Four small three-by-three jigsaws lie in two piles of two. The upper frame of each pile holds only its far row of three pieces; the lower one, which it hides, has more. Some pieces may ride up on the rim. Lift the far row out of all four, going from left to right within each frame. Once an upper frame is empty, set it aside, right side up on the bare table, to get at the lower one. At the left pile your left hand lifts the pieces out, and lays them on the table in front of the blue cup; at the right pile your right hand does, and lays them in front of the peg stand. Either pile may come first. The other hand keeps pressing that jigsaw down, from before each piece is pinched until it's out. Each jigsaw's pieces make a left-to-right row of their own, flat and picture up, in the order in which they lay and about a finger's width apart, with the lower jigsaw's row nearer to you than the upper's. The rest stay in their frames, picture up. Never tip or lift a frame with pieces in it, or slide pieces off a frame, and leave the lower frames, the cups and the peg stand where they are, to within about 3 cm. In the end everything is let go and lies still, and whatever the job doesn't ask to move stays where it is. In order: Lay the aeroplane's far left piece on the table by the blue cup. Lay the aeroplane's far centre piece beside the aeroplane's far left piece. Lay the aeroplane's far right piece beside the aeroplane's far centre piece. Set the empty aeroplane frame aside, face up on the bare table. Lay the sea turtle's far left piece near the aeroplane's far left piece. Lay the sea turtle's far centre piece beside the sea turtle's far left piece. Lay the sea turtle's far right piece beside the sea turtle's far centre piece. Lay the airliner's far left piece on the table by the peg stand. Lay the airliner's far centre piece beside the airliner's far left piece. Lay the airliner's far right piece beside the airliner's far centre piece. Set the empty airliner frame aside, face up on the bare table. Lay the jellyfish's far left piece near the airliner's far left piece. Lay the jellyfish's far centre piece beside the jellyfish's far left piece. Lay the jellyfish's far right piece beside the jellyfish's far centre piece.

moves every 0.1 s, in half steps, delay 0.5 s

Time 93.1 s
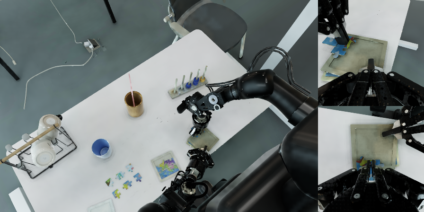C566 R544771338515598488431502428007e573658339 L549774318539553576411500546000e487697242

R514508541500506500500
R512510531502506501500
R509508524
R508506523500504500500
R507506520
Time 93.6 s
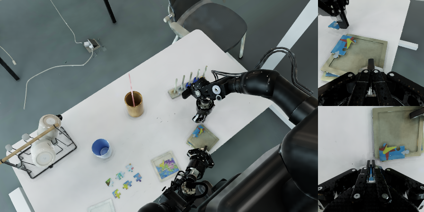C566 R549773353514598487426502432007e577662341 L549774318539553576411500546000e487697242

R505506514
R503508510501504498500
R503510510
R503512510500504500500
R502510507
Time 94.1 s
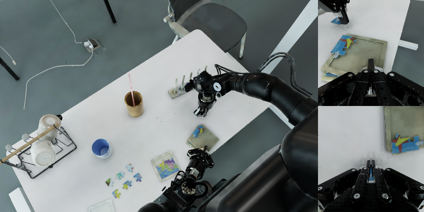C566 R552774360513598487424502435007e579667340 L549774318539553576411500546000e487697242

R502506504502502501507
R500502500502502501507e506500505
R502500501500502500505
hold
hold
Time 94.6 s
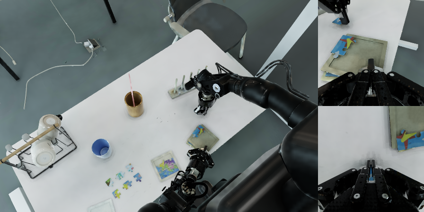C566 R553776363513598487422502437007e579672338 L549774318539553576411500546000e487697242

hold
hold
hold
hold
R502490501503516500500
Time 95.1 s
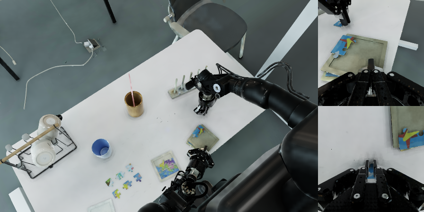C566 R553777363513598487422502438013e579673338 L549774318539553576411500546000e487697242

R502480501503532500500
R499470494503536500525
R496470489506536499525
R489474474503536500516
R486478469503538500500
